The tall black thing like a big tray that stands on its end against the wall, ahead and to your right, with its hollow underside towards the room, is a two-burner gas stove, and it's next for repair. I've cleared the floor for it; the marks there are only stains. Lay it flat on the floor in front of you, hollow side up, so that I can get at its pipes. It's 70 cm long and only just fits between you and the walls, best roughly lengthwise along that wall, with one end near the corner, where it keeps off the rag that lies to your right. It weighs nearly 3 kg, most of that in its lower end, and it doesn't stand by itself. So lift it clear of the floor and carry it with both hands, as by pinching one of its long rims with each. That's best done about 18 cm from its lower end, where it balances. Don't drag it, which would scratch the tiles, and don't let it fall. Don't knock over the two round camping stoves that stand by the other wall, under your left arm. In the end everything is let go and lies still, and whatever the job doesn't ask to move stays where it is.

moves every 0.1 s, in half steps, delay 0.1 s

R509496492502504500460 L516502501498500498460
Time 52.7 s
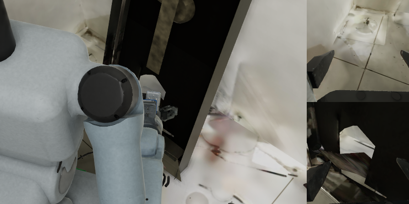C557 R504796444510556582599498490102e492722296 L400801466531560574592500462101e343722334

R516494485504510499460 L533506503496502499460
R524492474504516497460 L553506503493504497460e487526533
R527488469504518497460e493472481 L563504504493506497460e482530541
R529486469506518499468e503470481 L569502503494510499460
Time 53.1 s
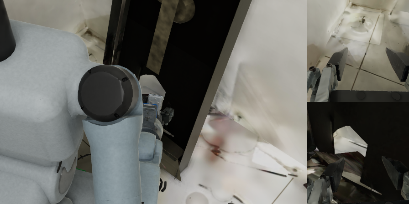C557 R508794440517554582598497482057e488719294 L407803467532562571592498461056e343726337

R525486469506516499480 L567500503494510499469
R525486468504518497493 L564498506494512499484
R527484469504518497500 L561498504494512499495e486532551
R527482469506518499500e506474487 L561496504494514499500e479532558
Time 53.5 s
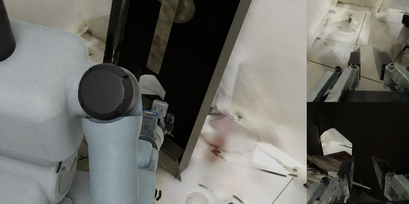C557 R514792434528551581595496470031e487714291 L419803467537566565589495454020e343732344

R529484469506518499500e518474487 L561496502494516501500
R523486470504516497500 L559496502494516501500
R525486469506518497500 L559496500494516503500
R527486469506520499500e503482491 L559498502497514505500
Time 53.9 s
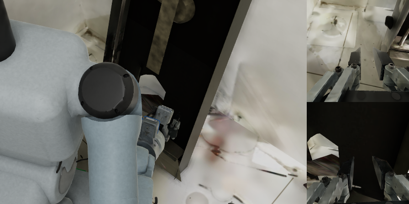C557 R520788428539547579590496457031e486710288 L431803467543569558584494445020e341739355

R529488469504518499500e517484493 L563498504496514503500e502532562
R526488471504516497500 L565500503496512503500e477530597
R526488473506516497500 L558502507499512506500
R517494483504512499500e516494497 L541502501501508504500
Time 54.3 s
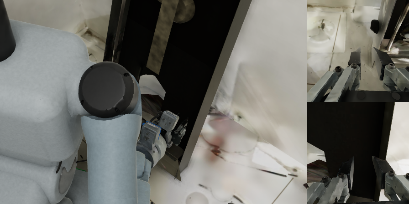C557 R526786422550544575584496446031e486707287 L443803468546572552579494439020e341744368

R516498485502510500500e530496499 L531504503501506504500
R513496490502506500500 L531506501e493508568
R512496488502506500500 L531504505501504504500
R512498488502506498500 L525504504
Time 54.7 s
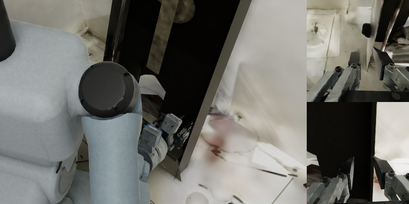C557 R529785419555542572580497441031e488706287 L449804468546573550577495437020e338747383

R511500490502506498500e516500501 L520504501e502506538
R509500492502506500500e525500502 L516504501500502502500e499502543
R506498497 L515502504
R507498495502504500500 L516502501
